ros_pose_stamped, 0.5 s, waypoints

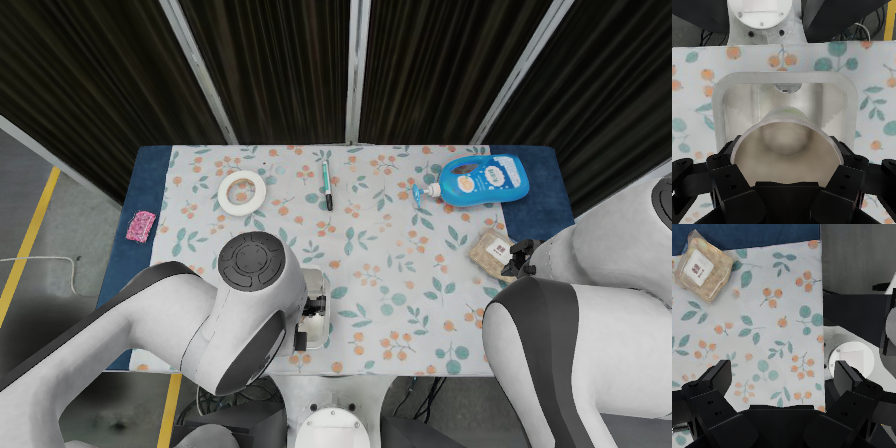R 329 -250 313, -1 -2 -100, -100 -2 1, 85. L 298 103 189, 0 0 -100, -7 100 0, 66. Camera 199 0 873, 38 5 -92, 11 -99 -1
right_pose: {position: {x: 0.3293, y: -0.2504, z: 0.3133}, orientation: {x: 0.714, y: -0.700, z: 0.004, w: 0.009}}
right_gripper: {position: 0.0850}
left_pose: {position: {x: 0.2979, y: 0.1030, z: 0.1888}, orientation: {x: -0.036, y: 0.999, z: 0.002, w: 0.001}}
left_gripper: {position: 0.0658}

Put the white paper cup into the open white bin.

left_pose: {position: {x: 0.2980, y: 0.1027, z: 0.1714}, orientation: {x: -0.036, y: 0.999, z: 0.001, w: 0.002}}
left_gripper: {position: 0.0660}
